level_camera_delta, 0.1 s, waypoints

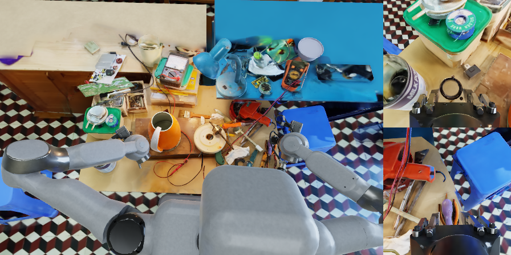R 415 1140 387, 12 93 35, 94 0 -33, 40. L -300 1174 375, -37 88 31, 76 9 65, 45. Camera 1258, 1 93 37, 100 -2 0

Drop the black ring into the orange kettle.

R500500500500501500501 L510450490504535501480
